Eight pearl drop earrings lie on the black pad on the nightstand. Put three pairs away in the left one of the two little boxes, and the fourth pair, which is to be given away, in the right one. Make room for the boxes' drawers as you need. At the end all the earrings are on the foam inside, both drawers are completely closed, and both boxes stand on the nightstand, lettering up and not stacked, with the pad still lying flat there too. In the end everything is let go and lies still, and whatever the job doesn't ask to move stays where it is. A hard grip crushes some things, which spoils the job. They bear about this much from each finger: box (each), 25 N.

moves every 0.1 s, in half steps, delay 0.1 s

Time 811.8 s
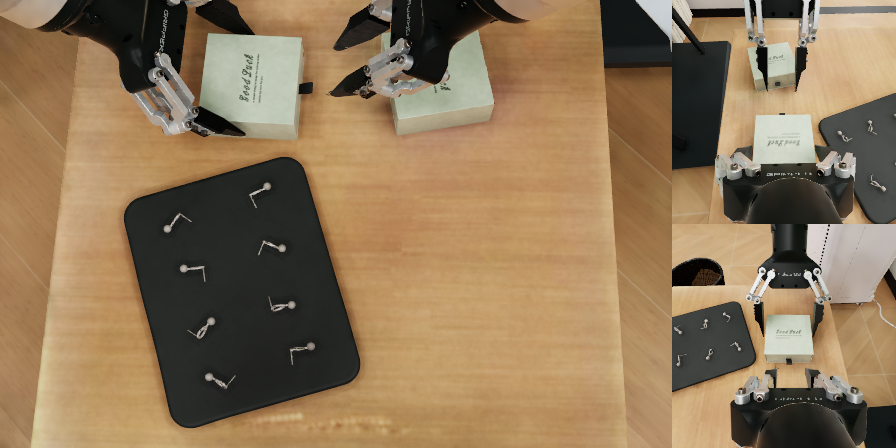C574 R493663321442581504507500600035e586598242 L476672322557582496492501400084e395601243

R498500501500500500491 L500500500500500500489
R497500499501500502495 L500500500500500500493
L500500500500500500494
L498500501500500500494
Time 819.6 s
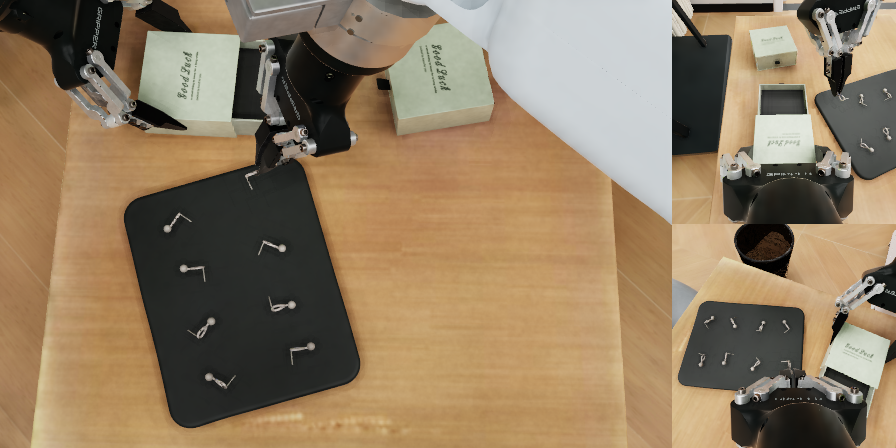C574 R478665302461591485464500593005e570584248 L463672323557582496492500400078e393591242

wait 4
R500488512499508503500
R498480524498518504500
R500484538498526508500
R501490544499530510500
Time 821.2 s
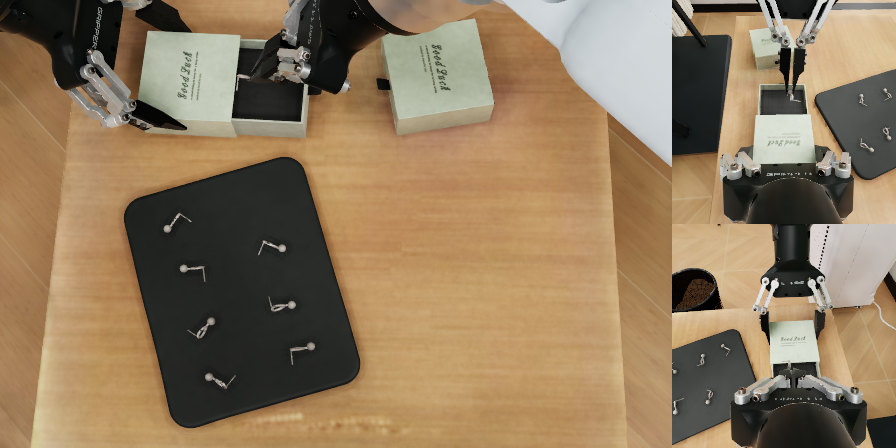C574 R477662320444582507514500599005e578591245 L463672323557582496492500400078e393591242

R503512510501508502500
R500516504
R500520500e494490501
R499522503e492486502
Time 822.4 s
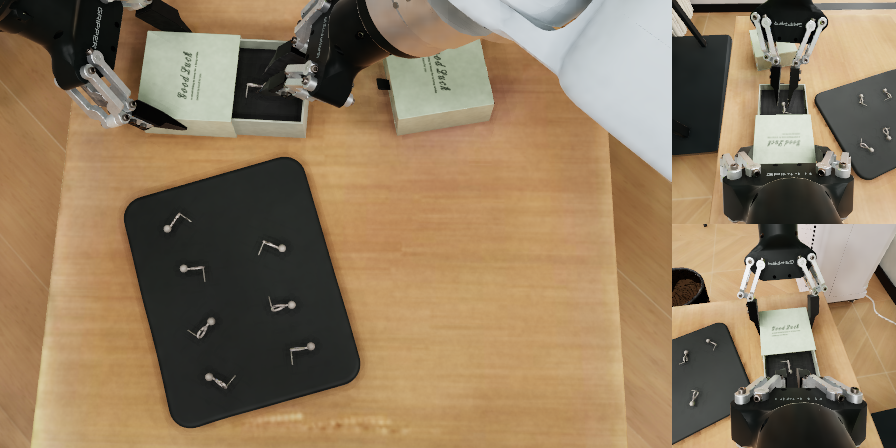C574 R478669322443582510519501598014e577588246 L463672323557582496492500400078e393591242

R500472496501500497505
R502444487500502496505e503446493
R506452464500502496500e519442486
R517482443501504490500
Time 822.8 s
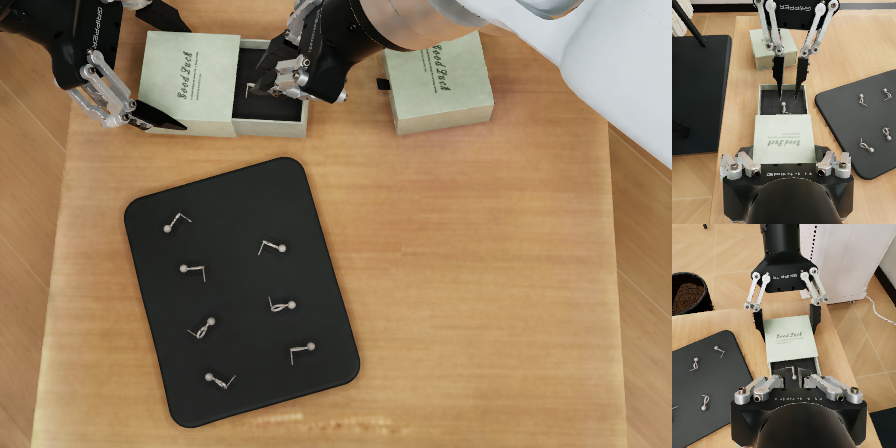C574 R477663319444582511520501598018e578583245 L463672323557582496492500400078e393591242

R517502424498504489500
R506500445499502494500
R505500447499502494500e512460486
R511506437499504491500e515452482
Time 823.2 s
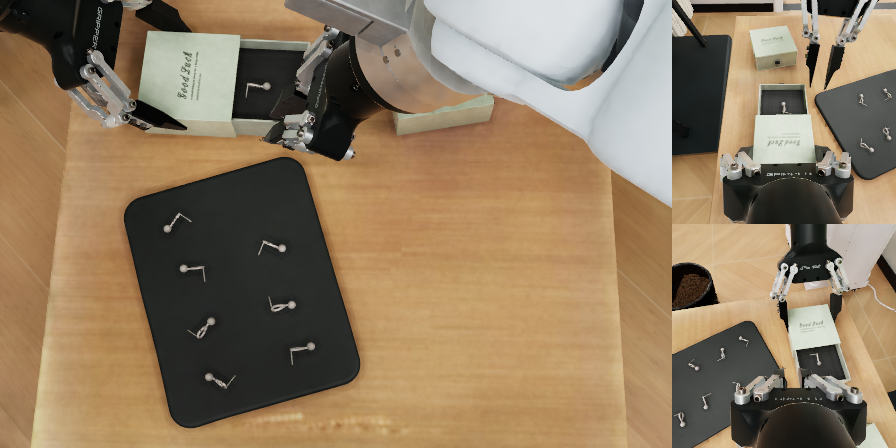C574 R480662308450586512524501597019e585578241 L463672323557582496492500400078e393591242

R518510433500502488500
R511508449498502492500
R508506460500502496500e503468489
R510508466500502496500e498464489
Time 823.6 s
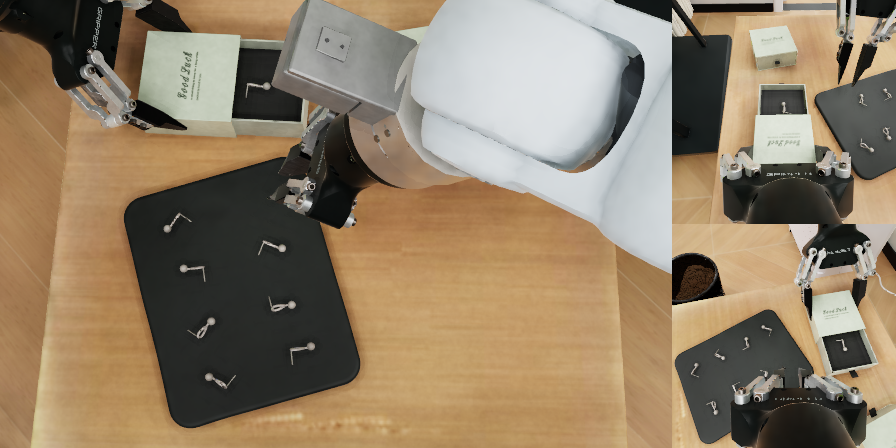C574 R482664296455588512527501596019e587571238 L463672323557582496492500400078e393591242

R511510468499502494500
R509508476
R505506478e490466492
R504506484501502497500e481456493
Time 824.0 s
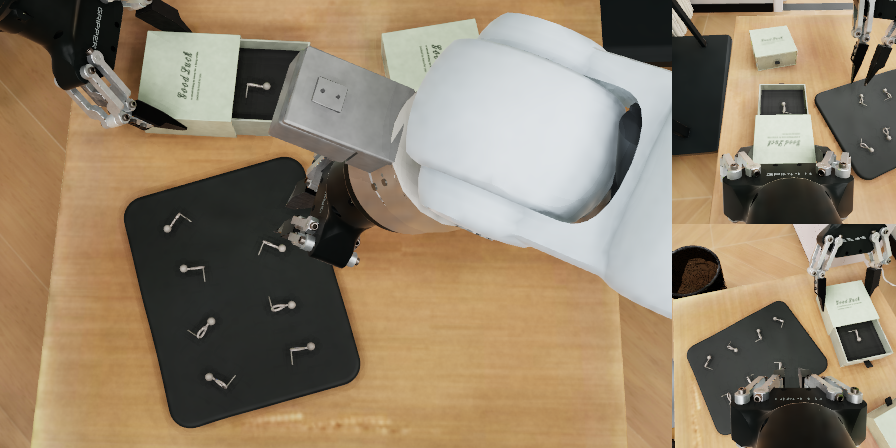C574 R483666290456589511528502596019e587566236 L463672323557582496492500400078e393591242

R509506488501500495500
R505504485500500496500
R503504486e480464494
R502504487e474456492
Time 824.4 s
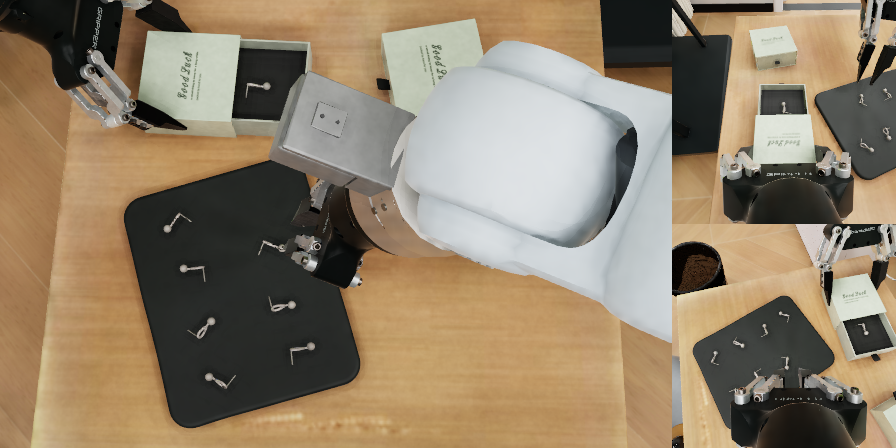C574 R483666288458590512529501596019e585561235 L463672323557582496492500400078e393591242

R507504496
R504502500
hold
hold
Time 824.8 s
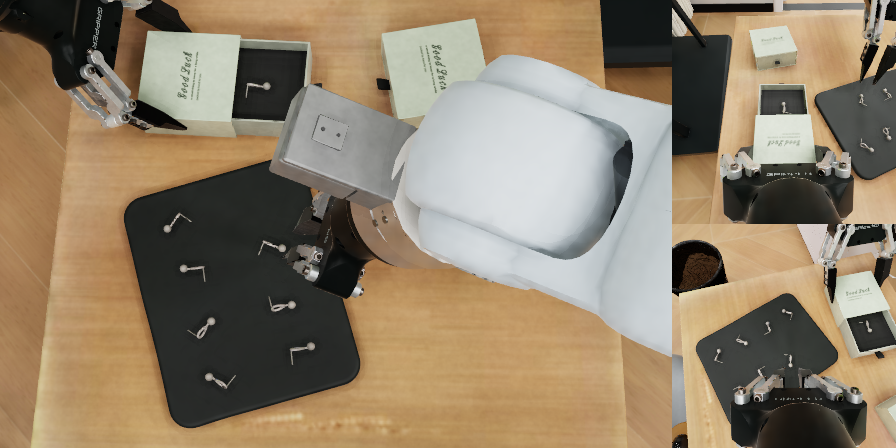C574 R484667287459590512529500596019e582556234 L463672323557582496492500400078e393591242

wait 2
R495512503
R487526506
R487530506e461488512
R490524503e458478507
R501514506
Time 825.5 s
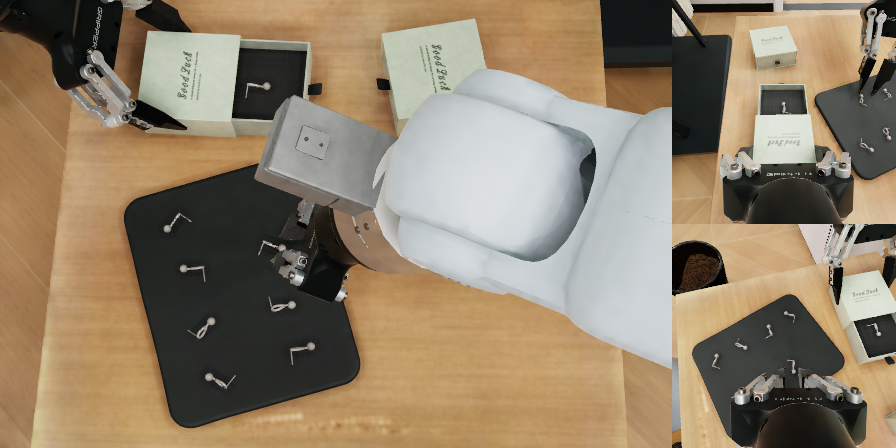C574 R481671287458590512529501596019e578556236 L463672323557582496492500400078e393591242

R501510506
R500506504
R499506503e479486501
R499504503499500498494e476482498
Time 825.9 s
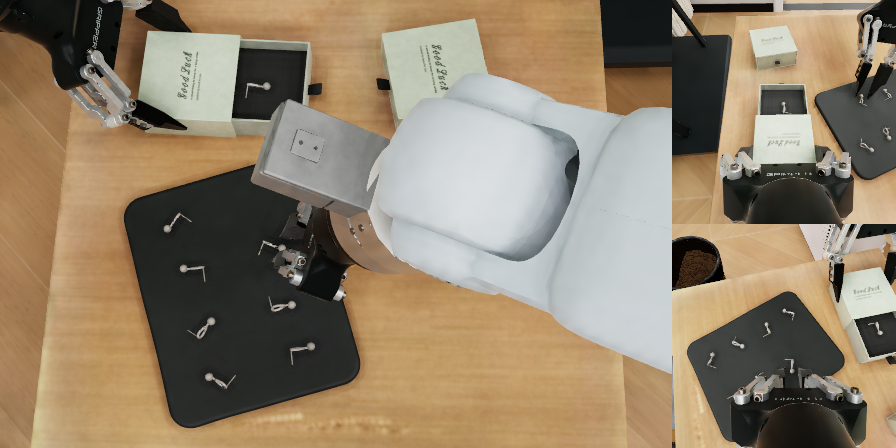C574 R481672287459590512529500596019e575554237 L463672323557582496492500400078e393591242

R503504501501500497494
R504504502502500499491
R505504504502500499492
R503492505500502500494
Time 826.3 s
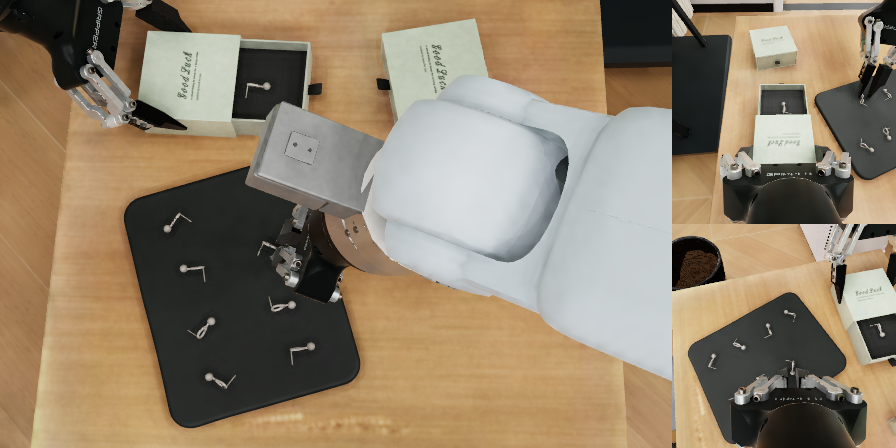C574 R480673287459590512528500596007e573552236 L463672323557582496492500400078e393591242

R503478505500502500495e491476489
R500456507e491466482
R497444511
R496462509
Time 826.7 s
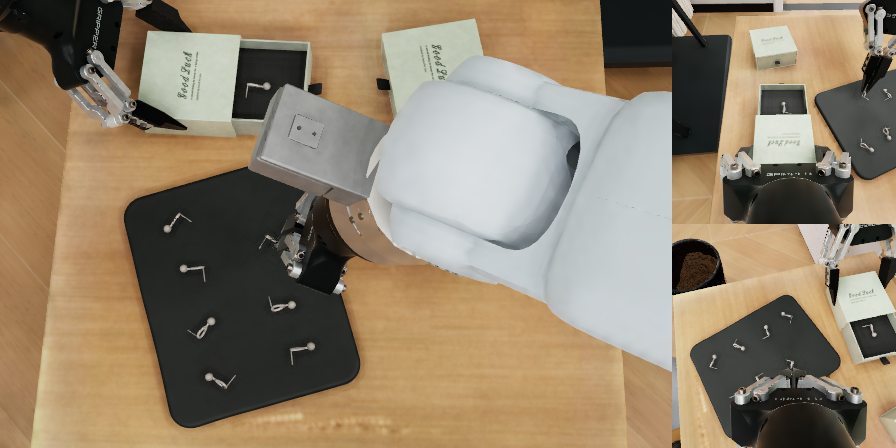C574 R481667288460591512529500596005e572549235 L463672323557582496492500400078e393591242

R493482504500500500504
R496494498
R495494499
R493494497
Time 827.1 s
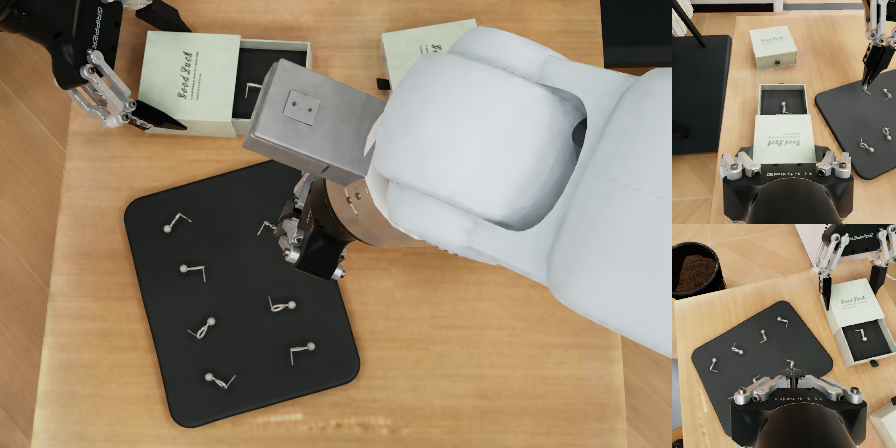C574 R481665289460591512530500595005e572547234 L463672323557582496492500400078e393591242

R493494497
R496496498
hold
R497490525501494502500
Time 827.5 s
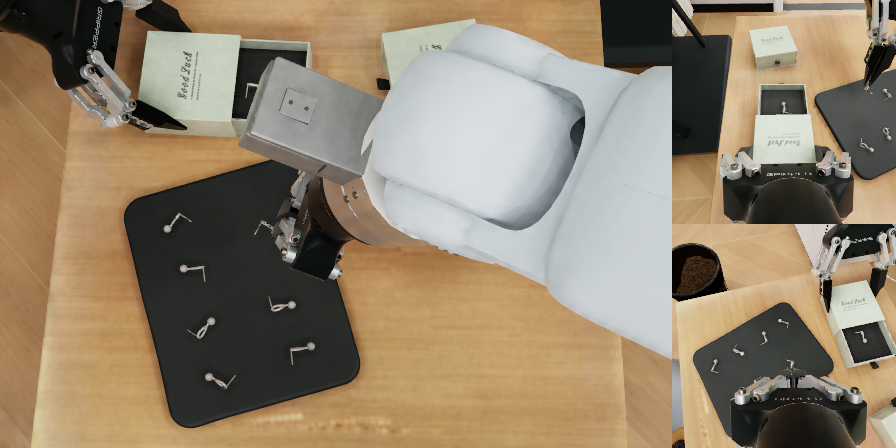C574 R481665289460591512530500596005e571547234 L463672323557582496492500400078e393591242

R495482553502490503500
R496486578503492505500
R498496581503490505500
R499500571502492503500
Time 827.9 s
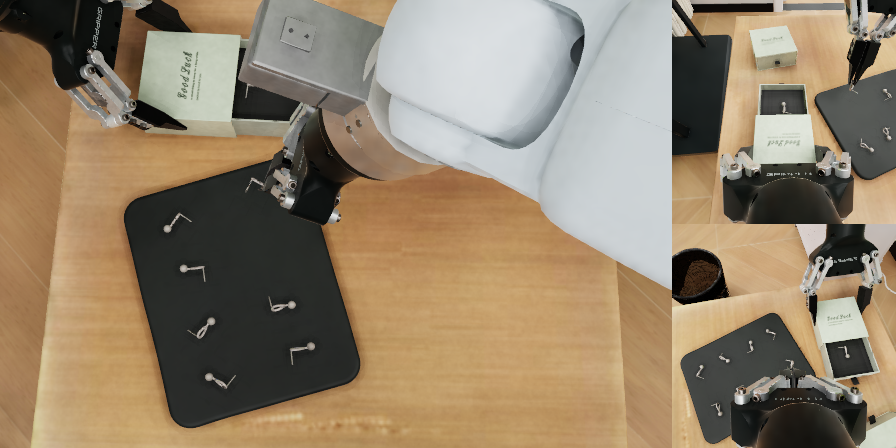C574 R479661301456589509521500598005e568550237 L463672323557582496492500400078e393591242

R499502571500492504500
R498504574500490504500e487556532
R500506570502494503500e491560531
R494504562501494506500
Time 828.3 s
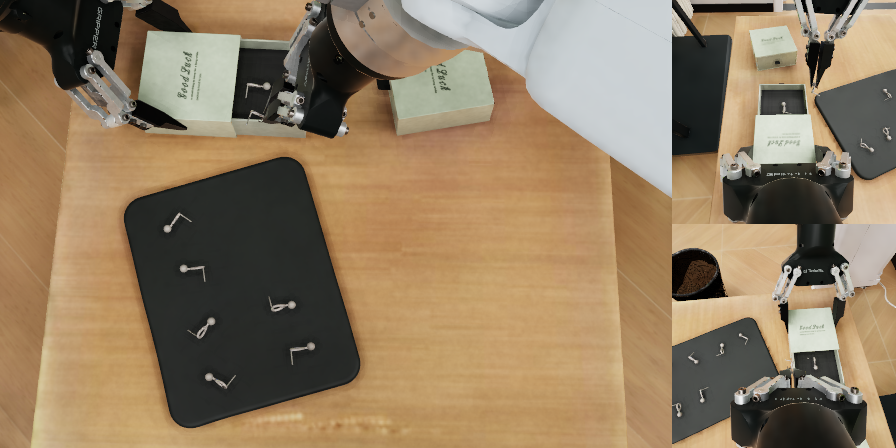C574 R479661314453588507514500599005e563558242 L463672323557582496492500400078e393591242

R493504561500492504500
R498508555501494502500
R500510547501496502500e489554521
R502516529e502550515
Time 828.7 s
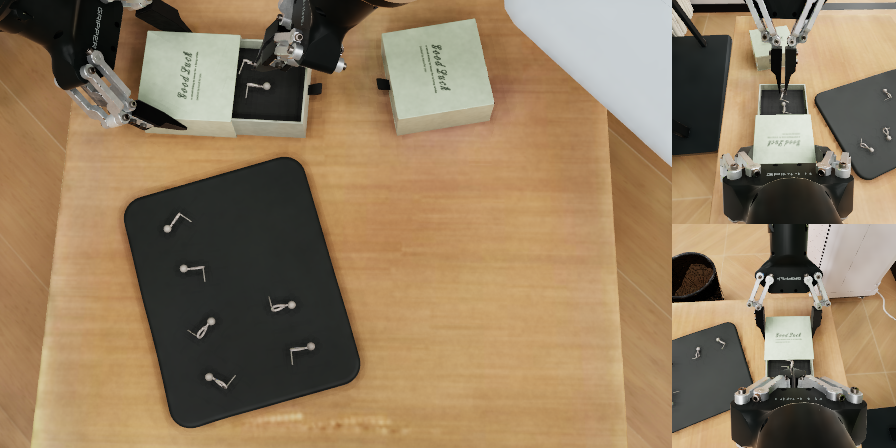C574 R478662324452588504508500600005e559567246 L463672323557582496492500400078e393591242

R494514518499500505500
R500520507
R502524503
R500524500
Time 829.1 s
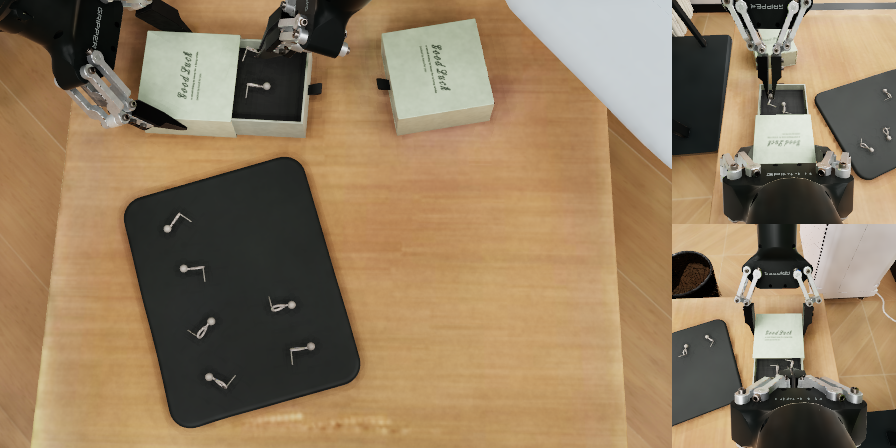C574 R478665326450586504508500600005e559573248 L463672323557582496492500400078e393591242

R501520502e514528503
R503518501e516530504
R497512499
R502508499500502500514
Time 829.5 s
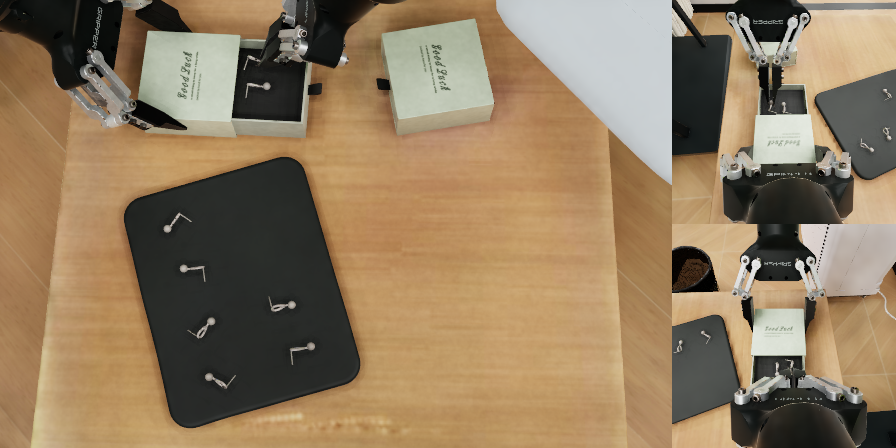C574 R477668326450587504507500600005e560577249 L463672323557582496492500400078e393591242

R504506502500500500510
R503504501500500500507
R504502502
R503476493500500500505e518500496
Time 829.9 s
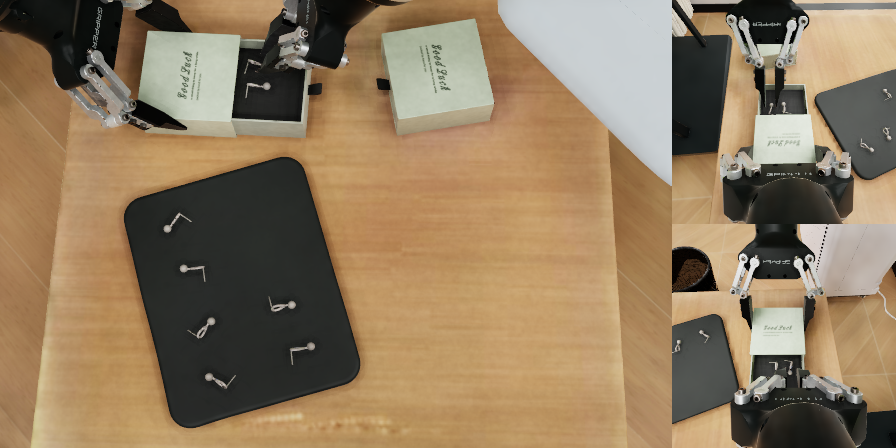C574 R477669326450587504508500600014e561577249 L463672323557582496492500400078e393591242

R504446488500498500505e525486492
R504454465500498500500
R510480440501496497500
R514498423499494498500
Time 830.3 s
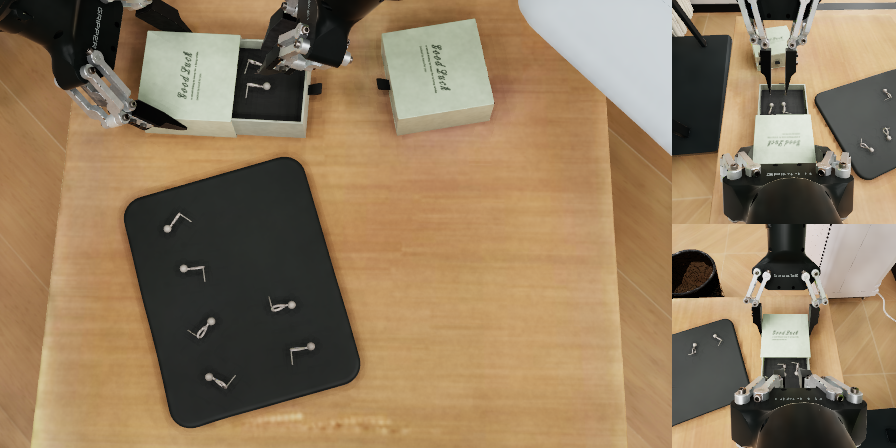C574 R479662320452587503507500600018e567573246 L463672323557582496492500400078e393591242

R510498447
R510498447499496498500
R513498436501496497500
R513498424501494497500
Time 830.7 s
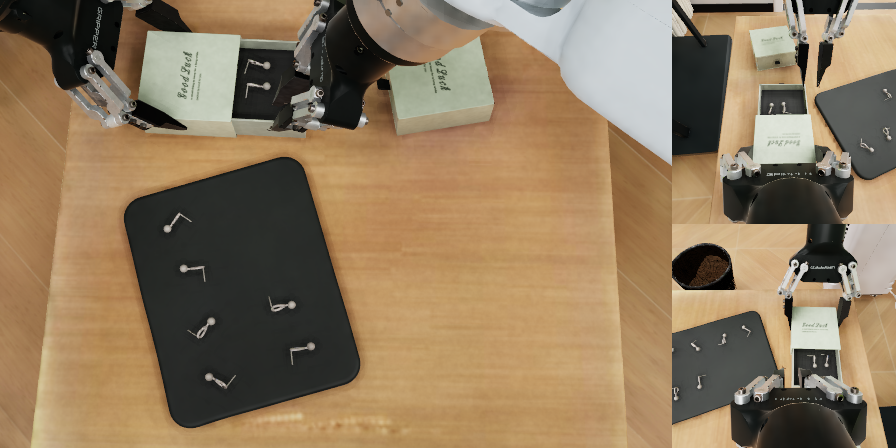C574 R481662310452588502504500600019e575570243 L463672323557582496492500400078e393591242

R508498448
R508500448499496498500
R515502440499496498500
R515504425498494497500
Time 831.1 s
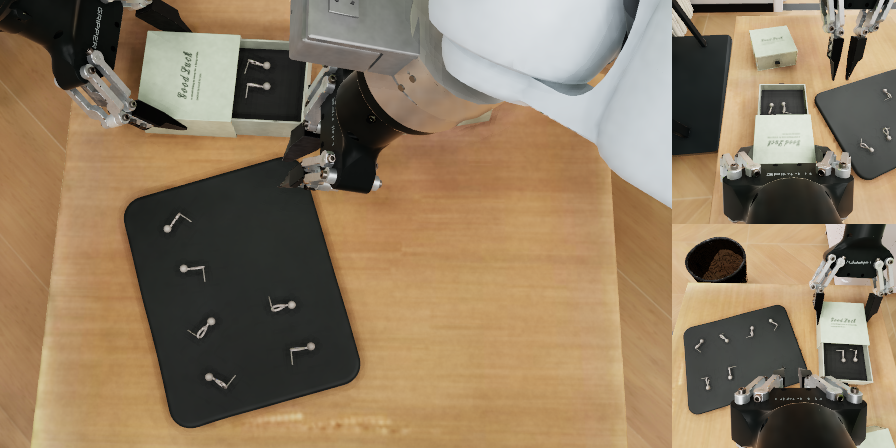C574 R483662298454589501501500600019e581567239 L463672323557582496492500400078e393591242

R511502449e512466481
R509506450e507464481
R518512442502496496500
R517514429500494496500
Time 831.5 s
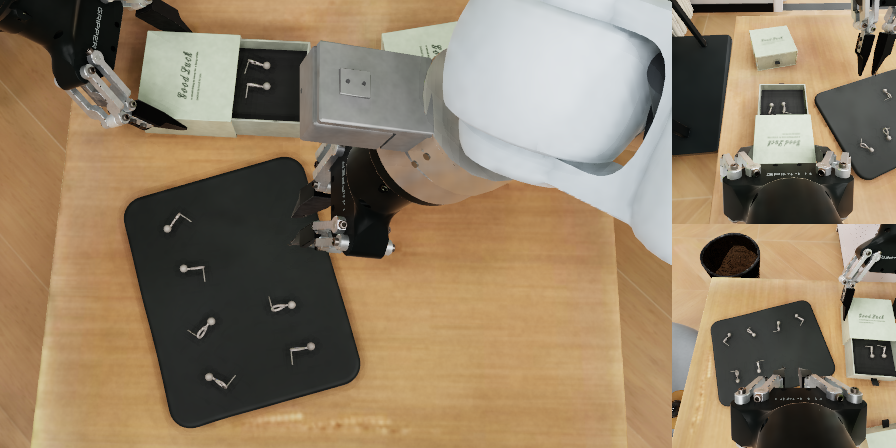C574 R485663287455589500499500600019e585562235 L463672323557582496492500400078e393591242

R514510449
R509508462e502472485
R510508466501498497500e496466486
R512508467
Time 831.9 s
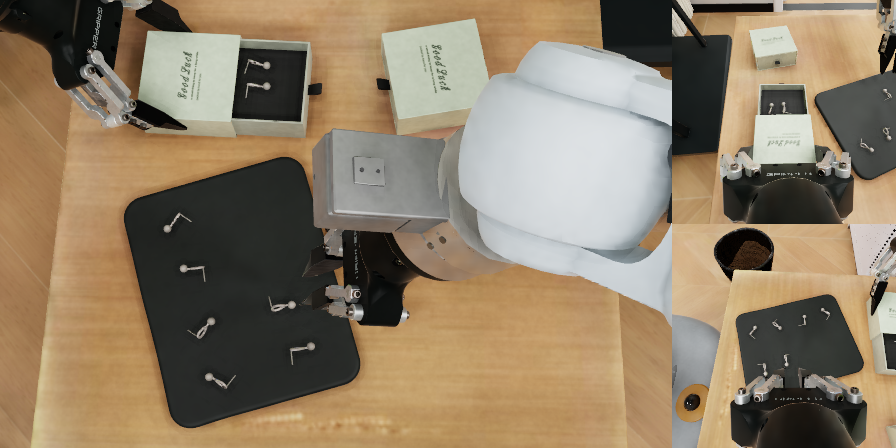C574 R487665277456590498497500600019e589559232 L463672323557582496492500400078e393591242

R507506473
R507504477
R506504482e489472490
R505504485500498500500e483468492
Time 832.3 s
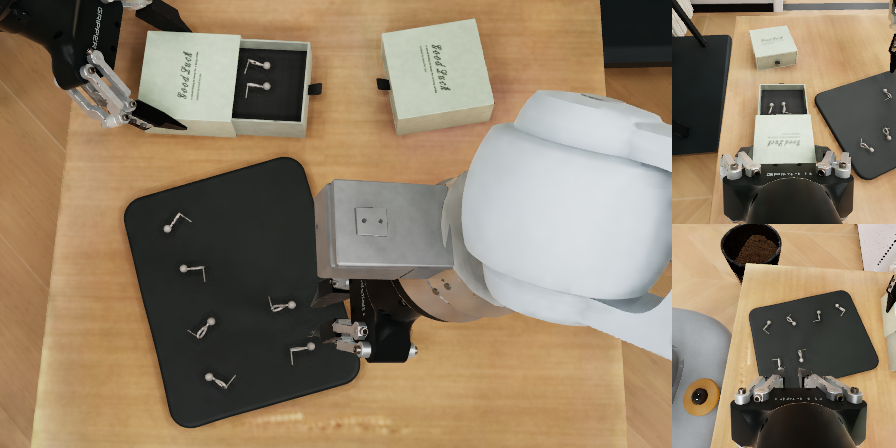C574 R488666271456590498496500600019e589555230 L463672323557582496492500400078e393591242

R509504488
R508504486
R505504485
R505502492e491484496
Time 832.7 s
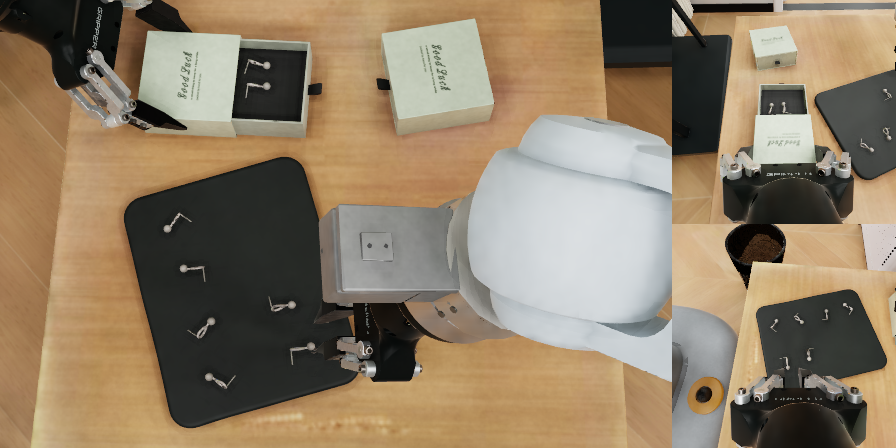C574 R489667268457590498495500600019e587552229 L463672323557582496492500400078e393591242

Re487484498
hold
hold
hold
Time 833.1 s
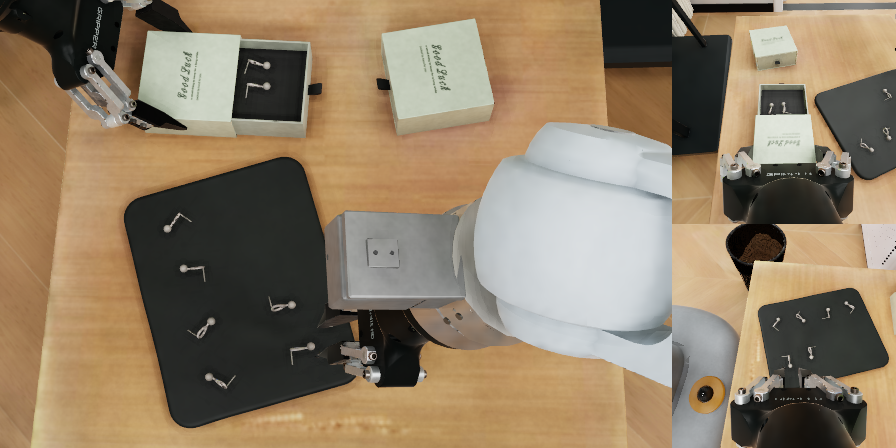C574 R490667268457590498495500600019e586550229 L463672323557582496492500400078e393591242

hold
R493514500
R487528498
R489528497
R490522499e478502514
R494516501e477496509
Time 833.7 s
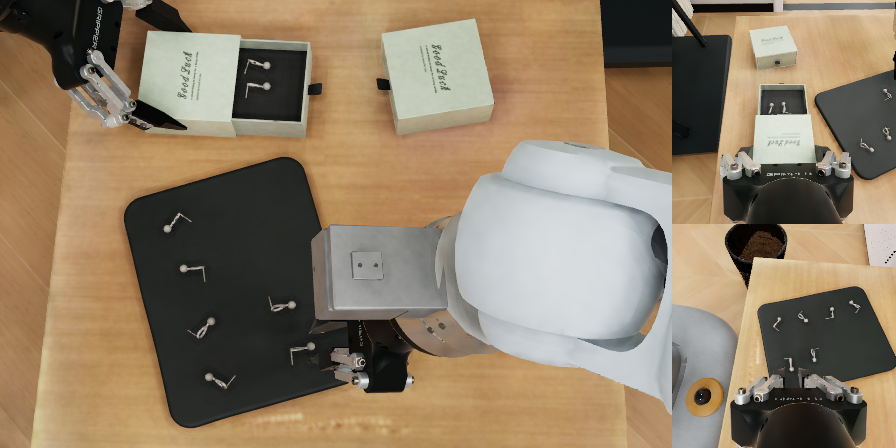C574 R487671268457590498495500600019e585552230 L463672323557582496492500400078e393591242

R499512503
R500506504
R499506505
R499506505501500497494
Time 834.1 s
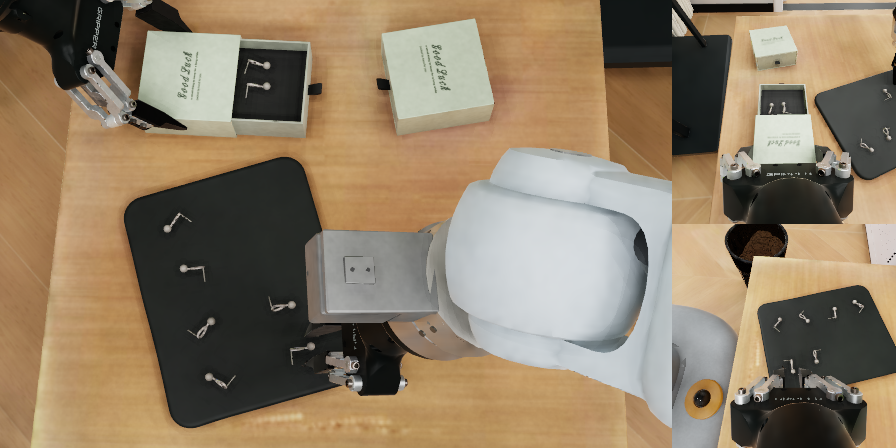C574 R487672267457590498495500600019e582551231 L463672323557582496492500400078e393591242

R500504504501500497494
R500504504502500499490
R501504506502500499492
R502490503500500500493
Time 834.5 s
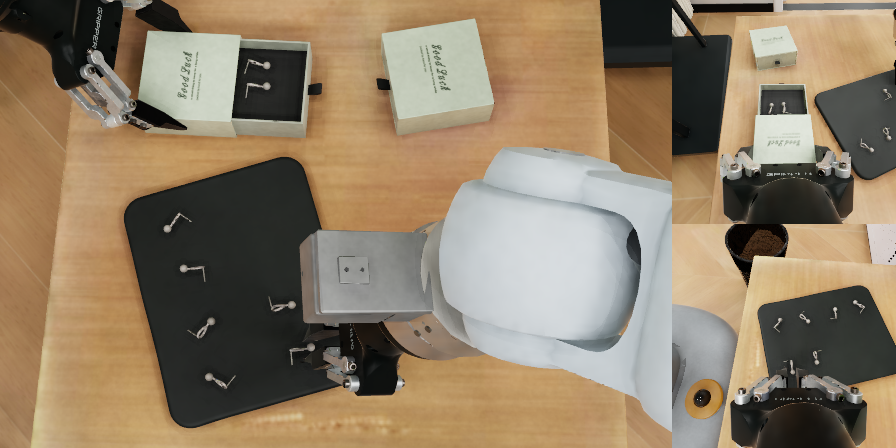C574 R486673267458591497494500600007e582551231 L463672323557582496492500400078e393591242

R502478503500500500495
R500458507
R497444511
R497460514
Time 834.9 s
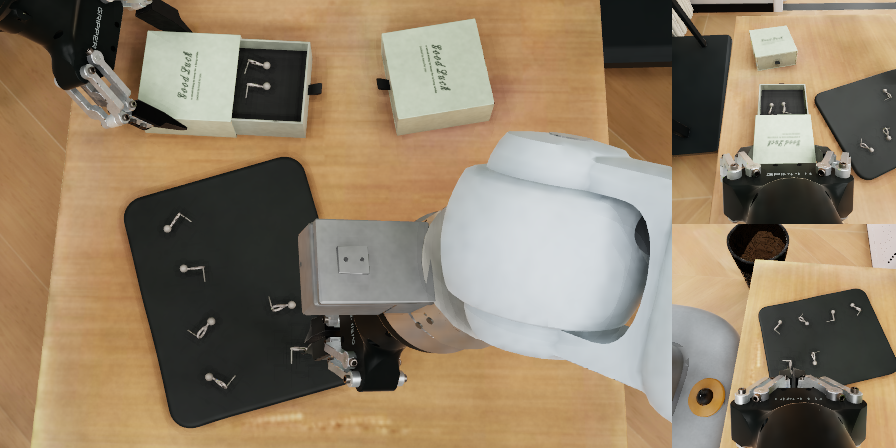C574 R487668268458591497494501600005e582549230 L463672323557582496492500400078e393591242

R498482508501502502504
R500494500
R501496497
R501496497
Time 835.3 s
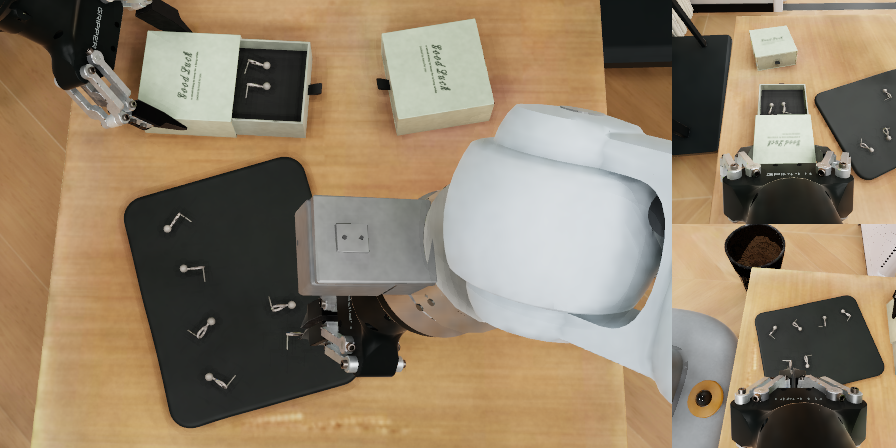C574 R487665269458591498495500600005e582547229 L463672323557582496492500400078e393591242

R501496497
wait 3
R493490527501502502500
R488482557500506504500
R483486576500510507500
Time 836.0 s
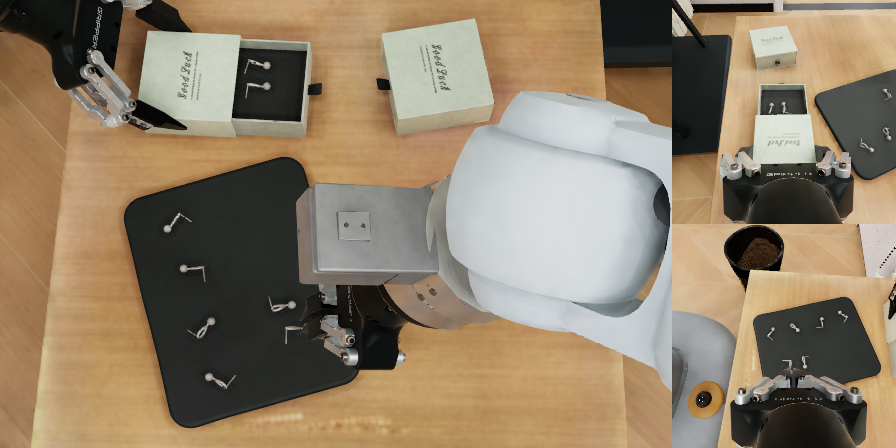C574 R486663272457590498496500600005e582548229 L463672323557582496492500400078e393591242

R484496578501510509500
R486500569501508506500
R487500567501508506500
R483500571500510507500
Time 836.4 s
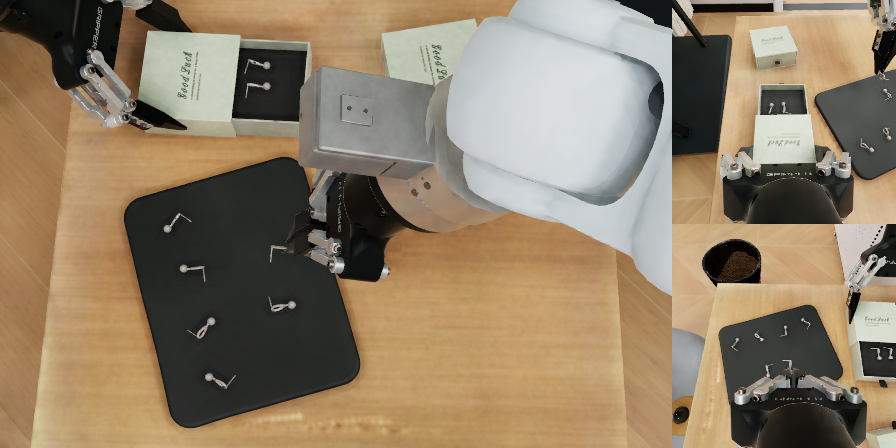C574 R483661286452588501503500600005e579551233 L463672323557582496492500400078e393591242

R487504567500510507500
R486504569501508506500e492542526
R485502572501508506500e492548526
R483502569501508509500
